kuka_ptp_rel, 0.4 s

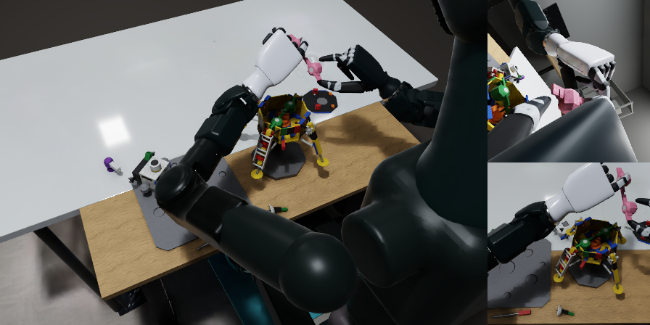R joints -36 -52 46 -17 -29 7 -32, 450 -114 317, 41 91 4, 38 -21 90, 41, tips -28 50 215, -21 105 208, -28 67 143, -46 80 131, -69 89 130. L joints -62 23 -54 17 82 4 40, 523 -96 344, 52 -84 -15, -34 -36 87, 27, tips 7 69 218, 1 117 214, 16 73 153, 34 84 140, 58 94 142. Camera -140 383 901, 56 -28 -78, -45 -89 0

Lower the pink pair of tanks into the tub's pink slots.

R: PTP_REL {A1 1.32, A2 -1.93, A3 -0.60, A4 -0.30, A5 0.60, A6 -1.34, A7 -1.16}
R: GRIP(47.5)
L: GRIP(0.0)
